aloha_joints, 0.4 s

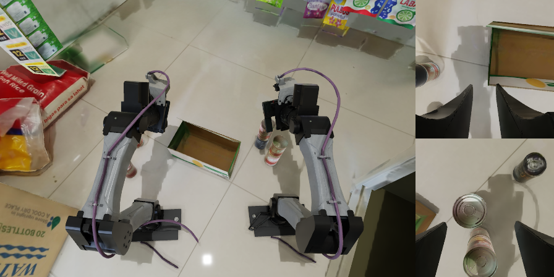R joints -4 61 61 -44 -9 -12, 286 -228 214, 72 11 -68, 20 -98 5, 83. L joints -9 65 70 -53 8 8, 277 170 235, 64 -23 -73, -34 -94 1, 27. Camera -158 19 900, 48 0 -88, -3 -100 -2
[-0.153, 1.132, 1.228, -0.925, 0.133, 0.137, 0.31, -0.067, 1.057, 1.065, -0.772, -0.163, -0.216, 0.95]

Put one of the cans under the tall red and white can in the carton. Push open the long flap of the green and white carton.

[-0.331, 1.049, 0.966, -0.620, 0.168, 0.101, 0.30, -0.035, 0.987, 0.946, -0.659, -0.205, -0.240, 0.94]
